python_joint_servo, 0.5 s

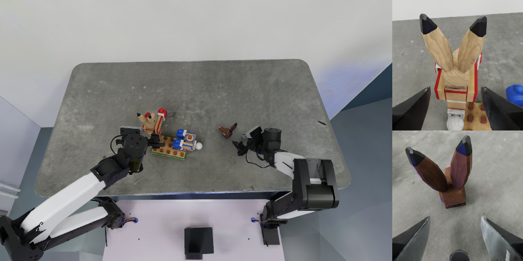R joints 0 88 29 15 -35 -20, 338 -204 44, 57 58 -59, 62 -77 -16, 55. L joints -44 54 41 -20 -35 -19, 288 174 217, 87 -7 -48, -8 -100 0, 55. Camera -90 -9 918, 48 0 -88, 0 -100 0
right.servo_j([-0.003, 1.535, 0.498, 0.268, -0.619, -0.349])
right.gripper.move(0.055)
left.servo_j([-0.766, 0.942, 0.723, -0.356, -0.603, -0.327])
left.gripper.move(0.055)

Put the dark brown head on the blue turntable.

right.servo_j([0.011, 1.609, 0.478, 0.461, -0.664, -0.466])
